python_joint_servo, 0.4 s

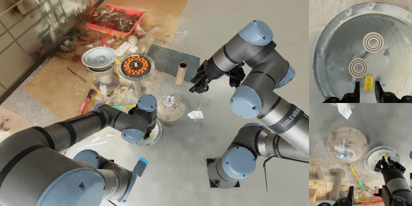R joints -41 -52 -119 -78 100 155, 272 -126 363, 11 39 -91, -97 26 0, 45. L joints -116 -78 -147 -45 90 267, 200 60 40, 0 0 -100, 92 -39 0, 26. Camera -181 44 973, 52 -2 -85, -1 -100 1
right.servo_j([-0.722, -0.903, -2.072, -1.355, 1.751, 2.710])
right.gripper.move(0.045)
left.servo_j([-2.030, -1.367, -2.570, -0.780, 1.572, 4.654])
left.gripper.move(0.026)

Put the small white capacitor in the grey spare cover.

left.servo_j([-1.791, -1.061, -2.541, -1.115, 1.572, 4.664])
left.gripper.move(0.025)
